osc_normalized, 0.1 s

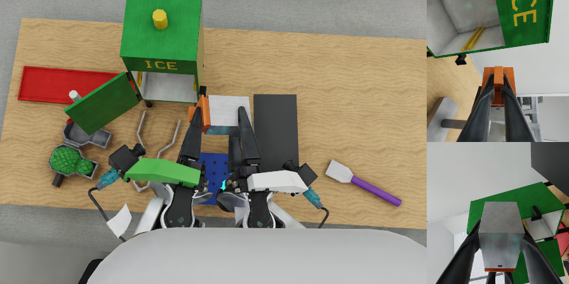R 310 -11 193, 99 13 -8, -11 24 -96, 34. L 311 52 210, 97 -16 -16, 11 -25 96, 8. Camera 131 24 811, 24 0 -97, 1 -100 0

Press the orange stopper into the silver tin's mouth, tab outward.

[0.000, 0.000, 0.000, 0.000, 0.000, 0.000, 1.00, 0.000, -0.021, -0.003, -0.002, 0.003, -0.003, 1.00]
